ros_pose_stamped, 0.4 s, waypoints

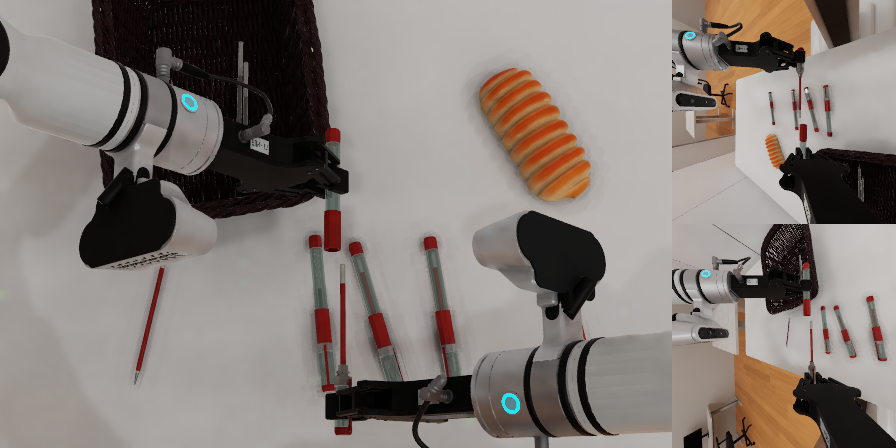R 215 1 139, -1 71 -70, 1 -70 -71, 13. L 396 20 139, 3 -66 -75, -1 75 -66, 12. Camera 150 -2 848, 28 2 -96, 2 -100 -1
right_pose: {position: {x: 0.2147, y: 0.0007, z: 0.1386}, orientation: {x: -0.923, y: -0.007, z: 0.001, w: 0.386}}
right_gripper: {position: 0.0131}
left_pose: {position: {x: 0.3957, y: 0.0195, z: 0.1386}, orientation: {x: -0.010, y: 0.936, z: -0.352, w: 0.010}}
left_gripper: {position: 0.0117}

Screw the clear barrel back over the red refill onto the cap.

right_pose: {position: {x: 0.2142, y: 0.0008, z: 0.1392}, orientation: {x: -0.922, y: -0.007, z: 0.001, w: 0.386}}
right_gripper: {position: 0.0000}
left_pose: {position: {x: 0.3919, y: 0.0114, z: 0.1366}, orientation: {x: -0.017, y: 0.923, z: -0.384, w: 0.004}}
left_gripper: {position: 0.0000}
